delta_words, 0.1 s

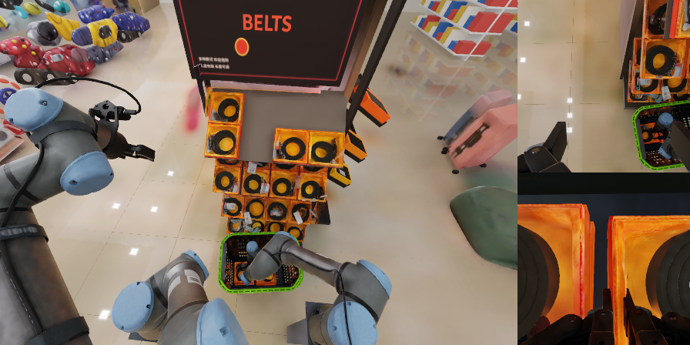R -21 1660 405, 2 96 -28, -100 1 -5, 10. L -374 471 449, 3 88 48, 100 2 -9, 88. Camera 1777, 1 77 64, 100 -1 0

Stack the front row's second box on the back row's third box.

R down 3 near 1 tipaway 0 close 10
